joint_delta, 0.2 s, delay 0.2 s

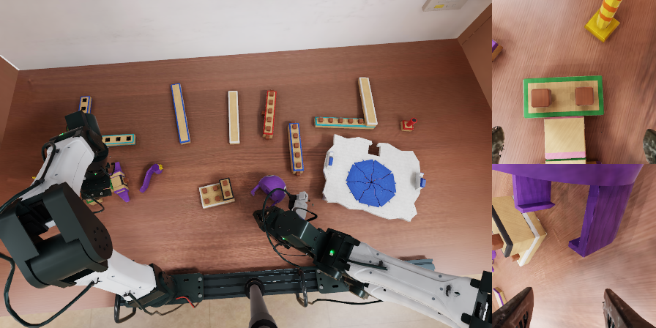R joints 56 63 15 3 3 94, 162 -19 56, 43 56 -71, -44 -55 -70, 46. L joints 21 106 70 -50 -29 -84, 292 449 66, -13 48 -87, 96 27 1, 87. Camera 72 31 786, 32 -2 -95, -7 -100 0

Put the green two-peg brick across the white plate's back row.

R500500500500500500501 L511512490513494489501
